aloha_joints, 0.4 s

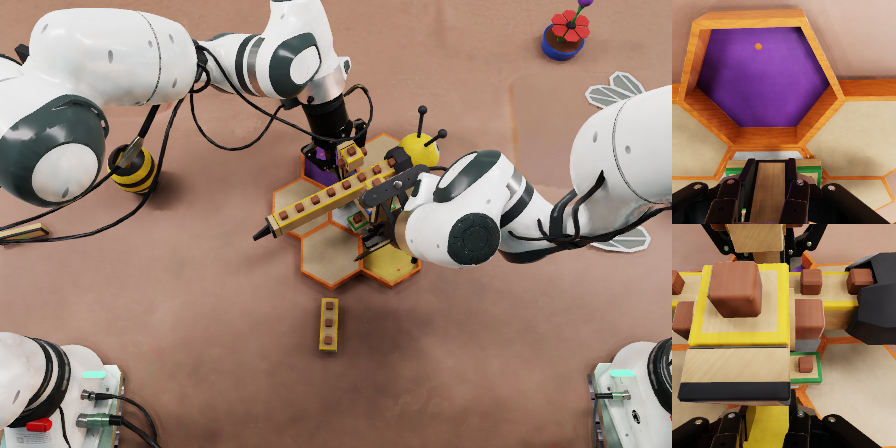R joints 52 14 3 -137 -87 168 111, 279 -56 79, 41 26 -87, 49 -87 -2, 31. L joints -32 41 -13 -93 -21 122 -59, 397 13 65, -42 -24 -87, 49 -87 1, 31. Camera -89 19 1042, 36 1 -93, 0 -100 -2
[-0.563, 0.719, -0.232, -1.618, -0.371, 2.127, -1.025, 0.36, 0.912, 0.246, 0.047, -2.398, -1.524, 2.937, 1.929, 0.36]

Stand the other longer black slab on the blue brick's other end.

[-0.560, 0.714, -0.234, -1.629, -0.378, 2.128, -1.026, 0.00, 0.892, 0.277, 0.052, -2.373, -1.355, 2.951, 1.745, 0.00]
